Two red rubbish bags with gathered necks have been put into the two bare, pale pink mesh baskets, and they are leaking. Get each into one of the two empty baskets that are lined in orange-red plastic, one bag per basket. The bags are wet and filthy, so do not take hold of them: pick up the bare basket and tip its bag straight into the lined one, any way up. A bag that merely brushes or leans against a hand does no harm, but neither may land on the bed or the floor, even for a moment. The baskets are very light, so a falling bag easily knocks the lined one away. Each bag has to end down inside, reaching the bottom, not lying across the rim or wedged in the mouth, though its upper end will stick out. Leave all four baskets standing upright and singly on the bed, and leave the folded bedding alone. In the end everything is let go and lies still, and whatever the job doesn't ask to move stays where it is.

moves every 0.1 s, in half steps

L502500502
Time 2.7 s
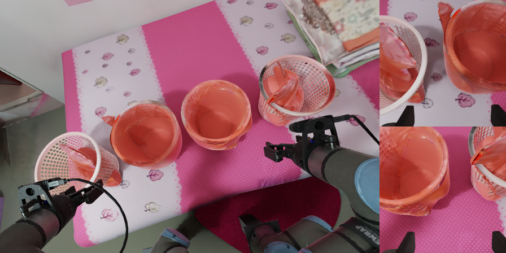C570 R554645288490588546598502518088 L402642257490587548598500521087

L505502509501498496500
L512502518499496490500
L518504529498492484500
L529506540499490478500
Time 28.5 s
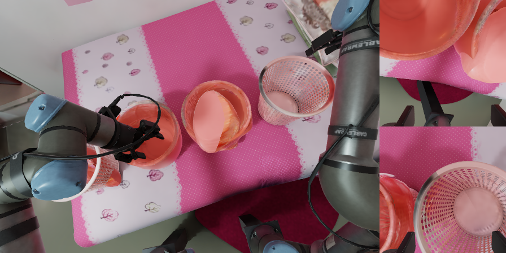C570 R595645365464593510591533525087 L455643285541591499574467559087

R478482487496506501500 L471480492506510501500
R478478487496508501500 L473480492506510501500
R478478487496506501500 L473482490506510501500
R480482487496508501500 L473480490506510501500
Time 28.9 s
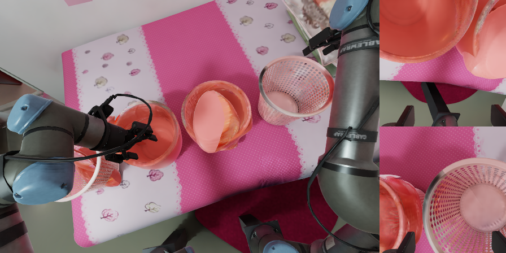C570 R591642363463593509592534520087 L450640284541591499577466553087

R485486490 L481486493504506501500
R485486490498504502500 L480486495504506501500
R483486490496504501500 L478484495504506501500
R478482487496506501500 L473480492506510501500
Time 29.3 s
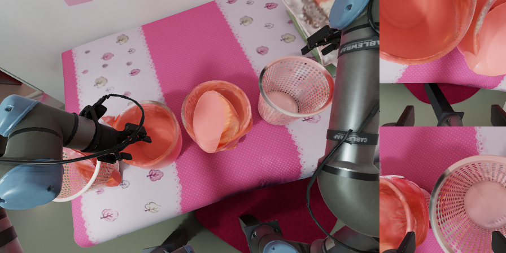C570 R588640361463592508592536517087 L446637283541591500580464549087

R478484487496508501500 L473482492506510501500
R480482487496508501500 L473482492506510501500
R480482487496508501500 L473480492506508501500
R480482487496506501500 L475482493506508501500
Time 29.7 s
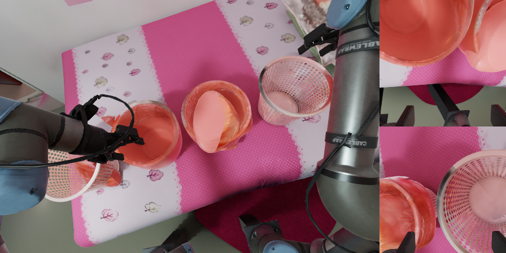C570 R585637359462592508592537511087 L442634281540591501583463542087

R485486490 L481486493504506501500
R465472479492510503500 L455468486510516501500
R444454468487518504500 L430448478516526502500
R451458471490516503500 L440458484514522502500
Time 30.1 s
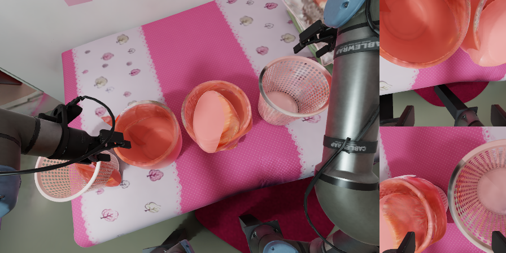C570 R578632355461592505592539502087 L433627279540592503587461530087

R480480487496506501500 L475484495504510501500
hold
hold
hold
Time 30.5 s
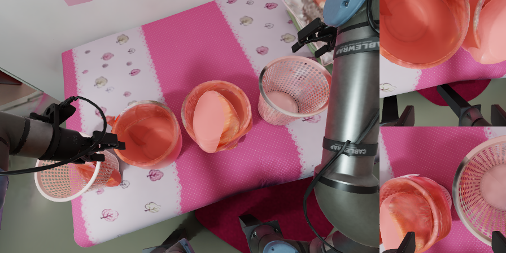C570 R576630354461592505592539501087 L432626278540592503588461528087

hold
L494502503
L480502513504504501500
L456506528506510501500
L431508545510518501500
L408514556512522502500
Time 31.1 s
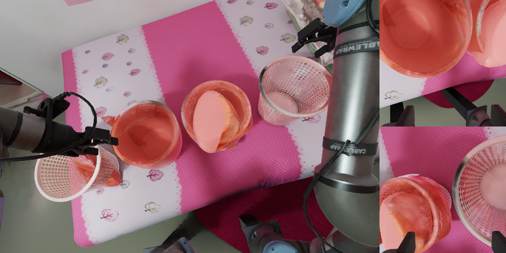C570 R576630354461592505592539501087 L423627284540592503590460519087

L388518564516528504500
L368526569518530504500
L353534571518534504500
L338544567520536505500
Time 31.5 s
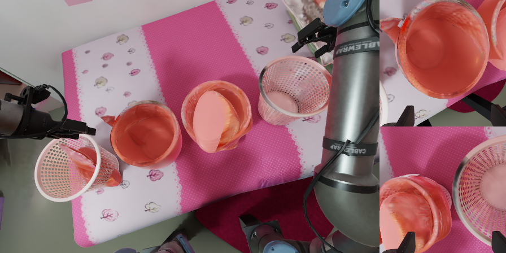C570 R576630354461592505592539501087 L399632296538592505592462497087

L328552561520540505500
L321558554520540505500
L318566546520540505500
L318572536519540507500
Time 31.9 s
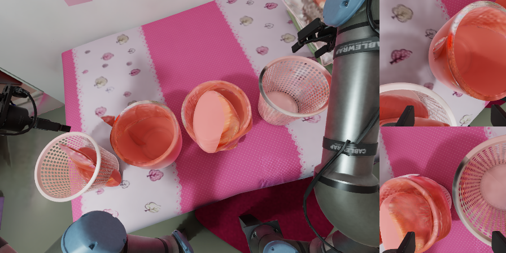C570 R576630354461592505592539501087 L367643306537593508589467469087

L321576524517540506500
L330578515515536506500
L344578505515534506500
L359574497513530506500
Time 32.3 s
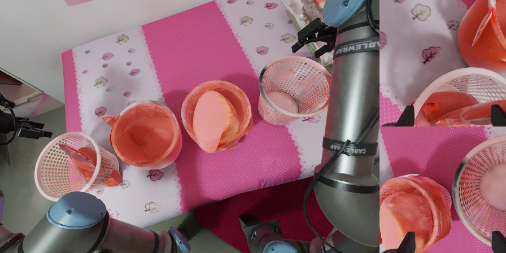C570 R576630354461592505592539501087 L337657309535593509580475446087

L378566491511528506500
L400556490510522503500
L426542492508516503500
L454526494504510503500
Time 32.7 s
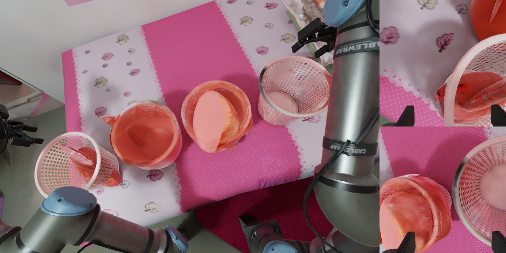C570 R576630354461592505592539501087 L321666307534594509573480434087

L478512497
L492504497
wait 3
R496500501
R484502502500504500500
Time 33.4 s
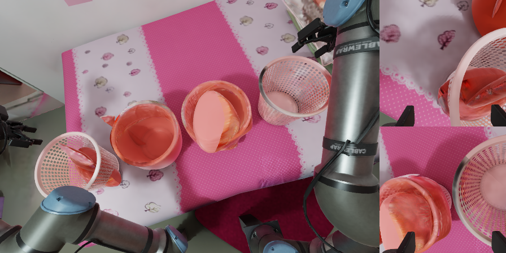C570 R576630354461592505592539501087 L319667307534594509572480433087

R465506503498506500500
R443510502494508501500
R425510502492510501500
R409512502492514501500
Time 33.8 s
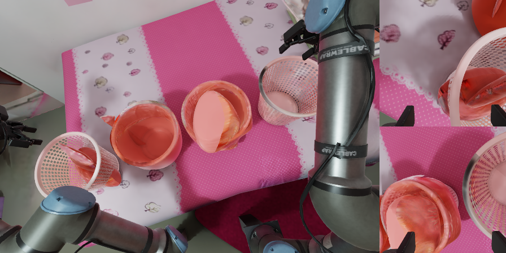C570 R566633355461592504592539494087 L319667307534594509572480433087

R393516498492516501500
R382518492490516501500
R369522486486518502500
R360524479486520502500
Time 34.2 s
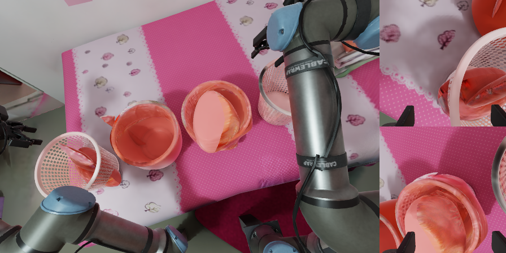C570 R544637354461592501590539481087 L319667307534594509572480433087

R351528470484522502500
R348532459484522502500
R346534449484522502500
R345536437484524502500
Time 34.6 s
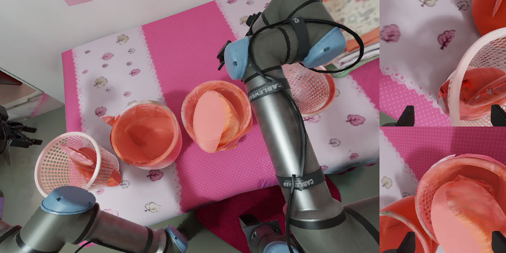C570 R520642348460591497586537466087 L319667307534594509572480433087

R346536427482524500500
R350538417480524499500
R357540410480524499500
R366542401480524499500
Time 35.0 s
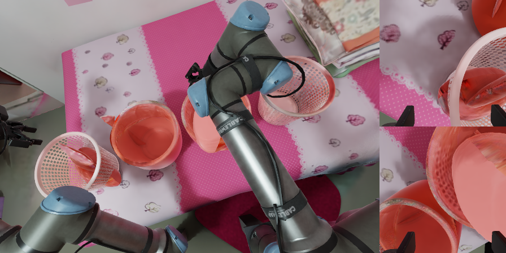C570 R489651332459591492579531447087 L319667307534594509572480433087

R375540396480522499500
R386540392480522499500
R396540389482520498500
R408540391482520498500
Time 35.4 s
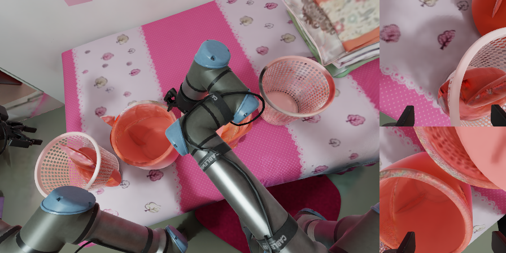C570 R468658312459590486571523433087 L319667307534594509572480433087

R420536394482518498500
R433534400484518498500
R444530406486514498500
R453528415488512496500
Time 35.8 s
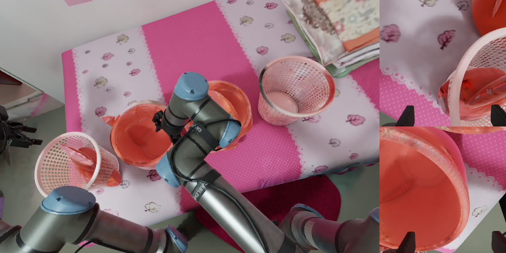C570 R456665295458589482564514424087 L319667307534594509572480433087

R463524428488510496500
R472518442490510497500
R482514457494508499500
R490506472
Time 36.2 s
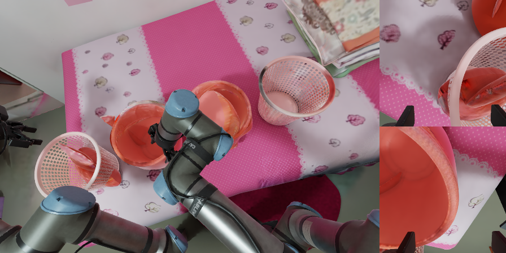C570 R451668285459589479560509420087 L319667307534594509572480433087

R496502487
R501500496
hold
hold
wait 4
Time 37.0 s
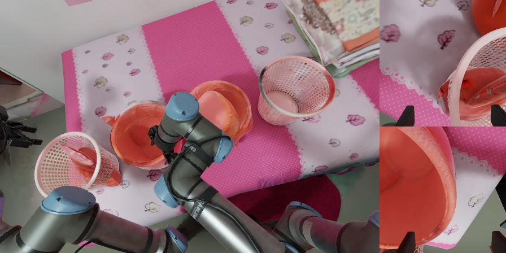C570 R451668284458589479559509420087 L319667307534594509572480433087

hold
R498510500 L502512498
R498522500 L505524495500500498500
R498532502 L509532493
R498534502 L509528493502498498500
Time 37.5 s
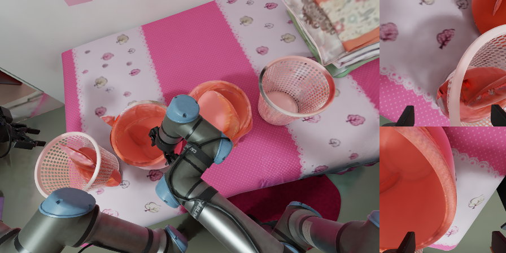C570 R451672284458589479559509420087 L320672306535593509572480433087

R498534502 L509528493
R498530502 L507524495
R498530502498500498487 L505526495502500498483
R498528502498500498487 L505524495502500498483
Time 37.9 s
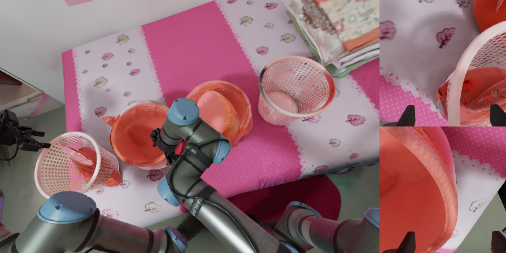C570 R450676284458589479559509420087 L321676305535593510572480434086

R498528502498500498487 L507524495502500498484
R498526502 L507522495
R498524502 L506520497
R498522502 L505518497
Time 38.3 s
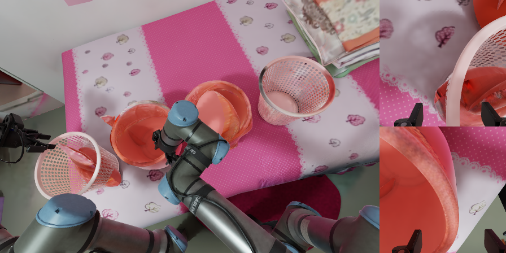C570 R450681284459589479559508420074 L322681304536593511572480434070

R498520502 L505514497500500498500
R498520500 L505514497
R498516500 L503512496
R498516500500500500470 L502512498502500500468
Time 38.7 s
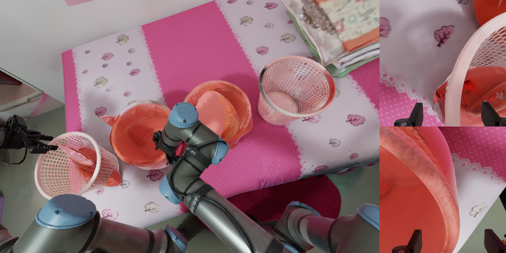C570 R450684285459589479559508420074 L323684303536593511572480434069

R500514502500500500471 L502510498502500500468
R500514500500500500471 L502508498500500500469
R500512502500500500488 L502508500500500500485
R500512502 L502508500
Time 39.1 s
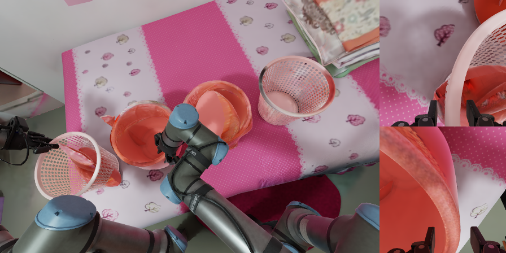C570 R450685285459589479559509420045 L323685303536593511572480434037

R500512502 L502510500
R500510500 L502504500
R500510500 L502504500
R500510502 L502504500
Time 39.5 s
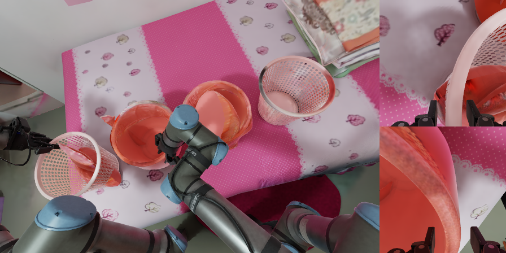C570 R450687285459589479559509420045 L323687303536593511572480434037

R498510502 L502504498
R498508502 L502504500
R500508500 L502504500
R500508500 L502504500
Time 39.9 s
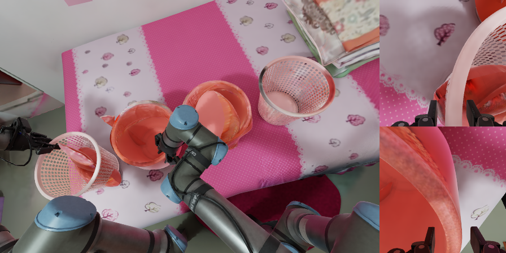C570 R449688285459589479559509420045 L323688303536593511572480434037

R500510500 L502506500
R500508502 L502504500
R500510500 L502504500
R500508500 L502504500
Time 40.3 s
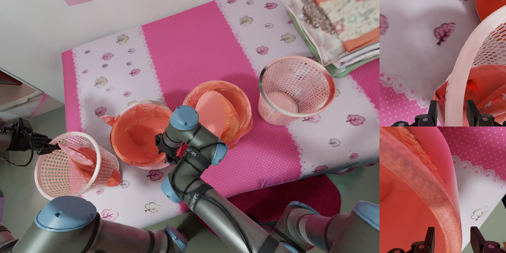C570 R449689285459589479559509420045 L323689303536593511572480434037

R500506500498500500480 L500502500500500500463
R500504502498500498480 L500500500500500500463
R500502500498500498481 L500498500500500500465
L500498500500500500480
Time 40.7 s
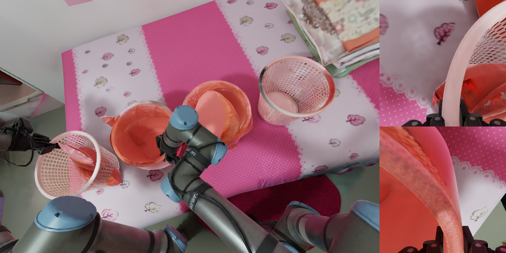C570 R450689285459589479559508420025 L323689302536593511572480434017

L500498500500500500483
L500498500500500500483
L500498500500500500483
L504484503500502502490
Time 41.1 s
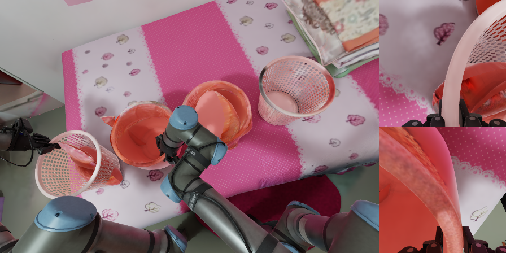C570 R450689285459589479559508420025 L323689302536593511572480434017

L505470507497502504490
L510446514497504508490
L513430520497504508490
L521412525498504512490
